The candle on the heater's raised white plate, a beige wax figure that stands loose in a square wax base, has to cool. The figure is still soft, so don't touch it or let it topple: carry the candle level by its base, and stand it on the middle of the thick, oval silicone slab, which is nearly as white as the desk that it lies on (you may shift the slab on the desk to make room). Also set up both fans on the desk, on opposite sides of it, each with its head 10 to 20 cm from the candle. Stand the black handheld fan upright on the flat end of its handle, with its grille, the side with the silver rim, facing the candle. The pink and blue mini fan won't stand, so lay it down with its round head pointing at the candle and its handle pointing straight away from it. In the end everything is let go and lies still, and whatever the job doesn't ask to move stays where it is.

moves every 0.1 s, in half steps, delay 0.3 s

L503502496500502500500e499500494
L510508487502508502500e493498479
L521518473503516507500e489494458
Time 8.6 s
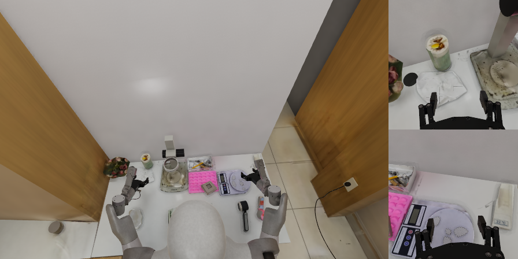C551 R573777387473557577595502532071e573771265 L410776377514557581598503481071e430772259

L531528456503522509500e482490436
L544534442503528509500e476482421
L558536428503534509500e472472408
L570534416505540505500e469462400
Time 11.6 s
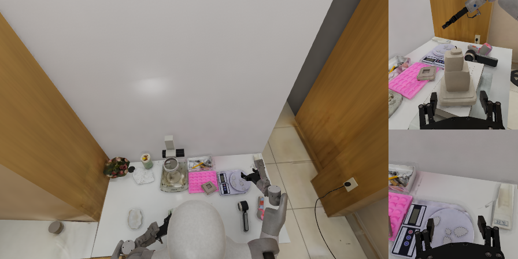C551 R573777387473557577595502532071e573771265 L474772315584518550551500414071e406733209

L522506516
L514506512
L511504508
L505502505498498502479
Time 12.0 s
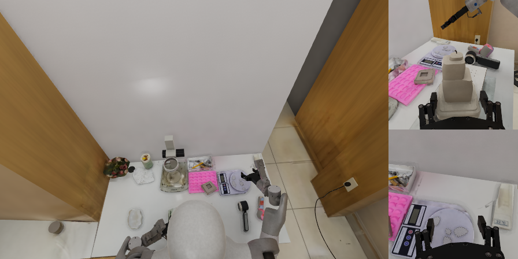C551 R573777387473557577595502532071e573771265 L480774318585518550551500414071e406738212

L502500502498498502479
L502498500500500500485
L500498500502500500485
L500498500502500500485
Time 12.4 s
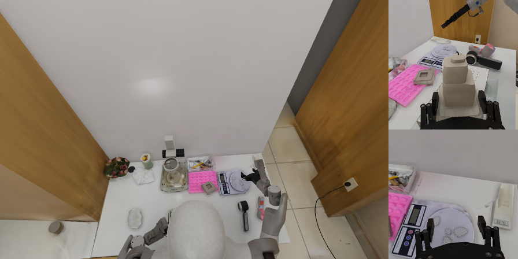C551 R573777387473557577595502532071e573771265 L482775320584519550551499414066e407740214

hold
hold
hold
hold
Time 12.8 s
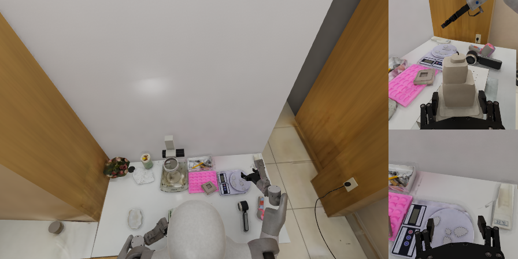C551 R573777387473557577595502532071e573771265 L482775320584519550551500414066e407740213

L496492501
L492484501
L477484502500498500490
L465486503498496500490
L446488506500492500490
L432490507500490500490
L414500508498488502490
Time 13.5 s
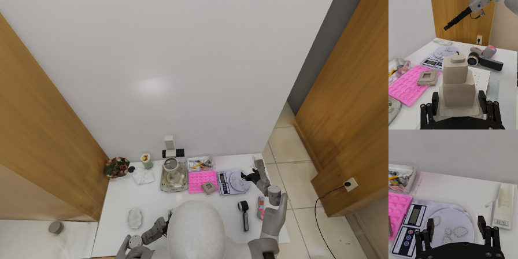C551 R573777387473557577595502532071e573771265 L479772320584519552553500415066e407738212

L401506510500486502490
L397516510500484502490
L395524510498482502490
L395532510498480502490
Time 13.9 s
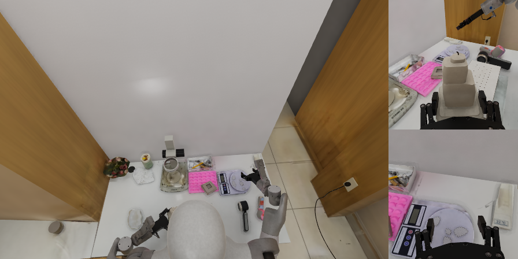C551 R573777387473557577595502532071e573771265 L464770322580518558559500419066e406734210

L395538511500480500490
L395544510500478500490
L393548511500478500490
L395548510500478500490
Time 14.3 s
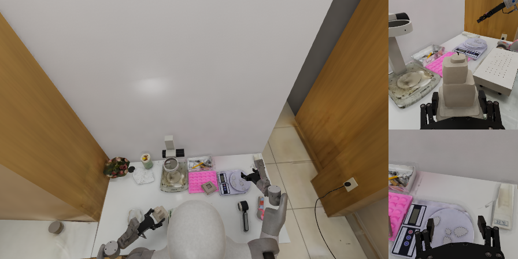C551 R573777387473557577595502532071e573771265 L443775324572519567568500427066e407732208

L395548511500478502490
L401548510500478500490
L405548509500480500490
L424550508500484500490
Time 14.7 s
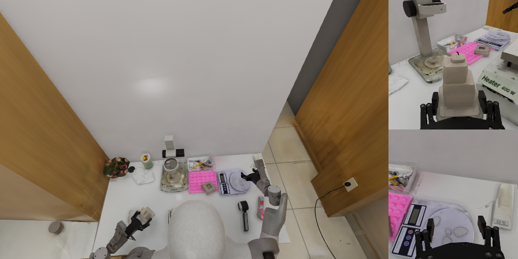C551 R573777387473557577595502532071e573771265 L422784326561519577579500438066e407736210

L438548508500486500490
L461542506500490500490
L475538504
L489532502
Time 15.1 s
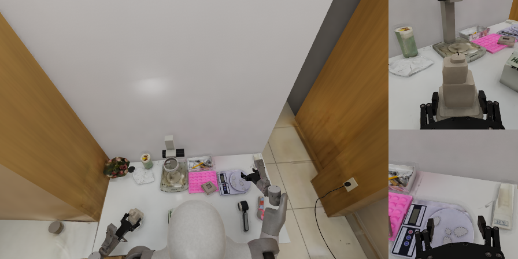C551 R573777387473557577595502532071e573771265 L405794327550519585586500449066e407741214

L495526503
L499518504
L500512502
L500506502
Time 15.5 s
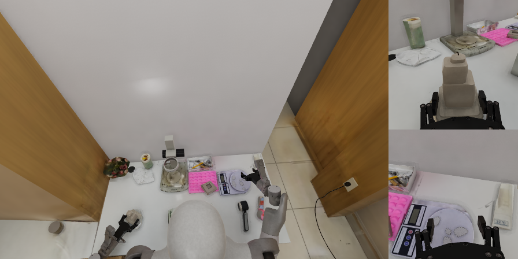C551 R573777387473557577595502532071e573771265 L400802327547519586588500452066e407745218

hold
hold
hold
hold
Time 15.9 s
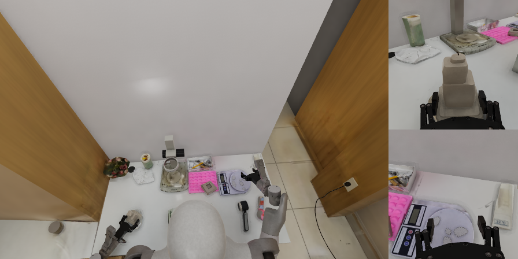C551 R573777387473557577595502532071e573771265 L400804327547519586588500452066e407746219

L500500500500500500514
L500500500500500500506
hold
hold
hold
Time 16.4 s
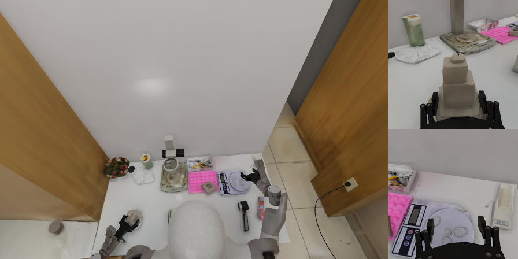C551 R573777387473557577595502532071e573771265 L400804327547519586588500452066e407746219

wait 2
L495492491
L492486485
L483474467
L475464455
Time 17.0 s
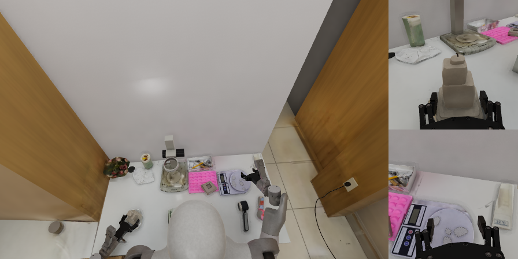C551 R573777387473557577595502532071e573771265 L400803327547519586588500452070e407746219

L467458442
L464454433
L467458438e485440469
L472464449e479440476
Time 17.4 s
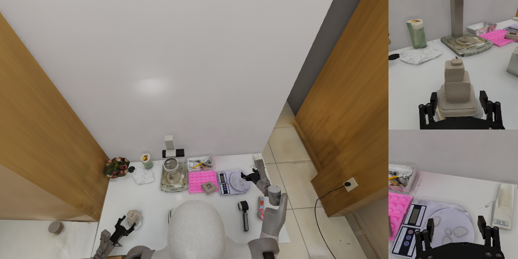C551 R573777387473557577595502532071e573771265 L396797320547518586588500452070e407741214

L487484470
L496498489
hold
hold
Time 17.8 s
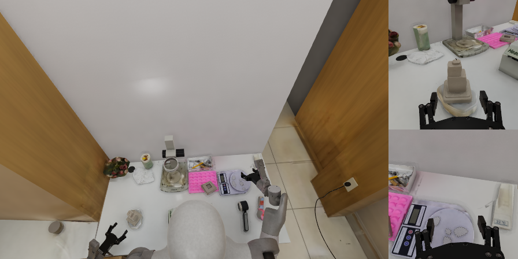C551 R573777387473557577595502532071e573771265 L390789310547519586588500452070e405731209

R498504489501486496500
R497506479501474492500
R505514470500466486500
R503516466500460486500
R504520460501454484500
